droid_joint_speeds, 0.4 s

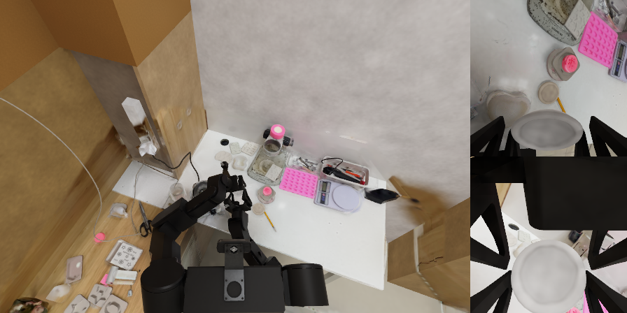R joints -5 -1 39 -101 43 -24 37, 441 -28 188, 100 -4 0, -3 -86 52, 67. L joints 48 -12 -52 103 62 68 -74, 460 -21 203, 28 -50 -82, -4 -86 51, 82. Camera -99 7 1268, 57 -2 -82, -2 -100 1

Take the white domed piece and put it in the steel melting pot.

[0.00, 0.00, 0.00, 0.00, 0.00, 0.00, 0.00, 0.49, 0.01, 0.00, 0.01, -0.01, 0.00, -0.01, 0.00, 0.19]
